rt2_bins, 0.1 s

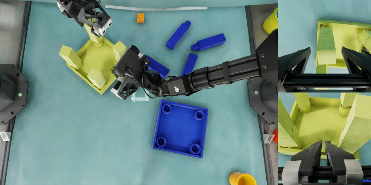R 83 80 39, 45 70 -55, 84 -54 0, 4. L 191 152 121, -2 1 -100, -55 -83 0, 61. Camera -131 7 668, 21 -1 -98, 0 -100 1

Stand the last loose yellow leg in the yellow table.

0 128 128 128 128 128 128 238 128 128 128 129 128 126 17
